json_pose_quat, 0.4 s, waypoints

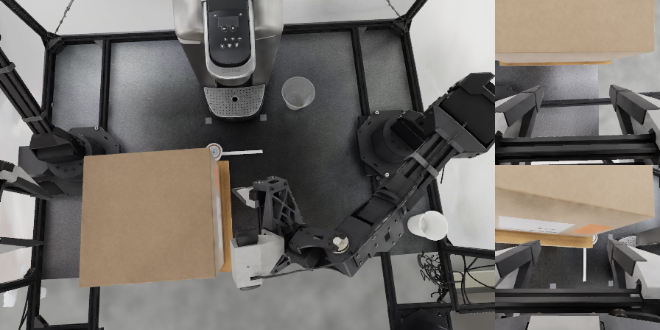R -187 4 331, 33 63 -70, 90 1 44, 71. L -180 339 371, -17 -50 -85, -98 0 20, 71. Camera -211 -9 876, 20 -1 -98, -6 -100 0
{"right": {"position": [-0.187, 0.004, 0.331], "rotation": [0.083, -0.592, -0.706, -0.379], "gripper": 0.071}, "left": {"position": [-0.180, 0.339, 0.371], "rotation": [0.248, 0.700, -0.660, 0.113], "gripper": 0.071}}

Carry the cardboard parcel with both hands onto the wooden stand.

{"right": {"position": [-0.184, -0.003, 0.353], "rotation": [0.106, -0.594, -0.702, -0.379]}, "left": {"position": [-0.188, 0.339, 0.365], "rotation": [0.225, 0.699, -0.666, 0.131]}}
